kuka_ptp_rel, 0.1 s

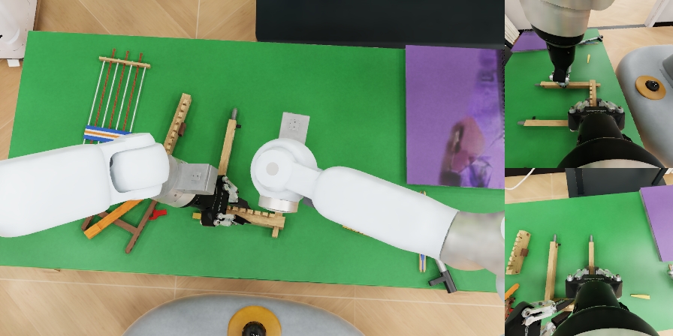R joints -1 67 -67 86 136 -11 69, 492 -40 271, 25 -3 -97, -10 -100 1, 14. L joints -11 -49 88 -90 -45 10 31, 397 26 280, -6 -57 -82, -100 9 1, 20. Camera 172 -2 1461, 26 2 -97, 9 -100 0

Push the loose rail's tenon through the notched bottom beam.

R: PTP_REL {A1 0.00, A2 0.12, A3 0.00, A4 -0.04, A5 0.05, A6 0.05, A7 0.06}
R: GRIP(24.4)
L: GRIP(0.0)
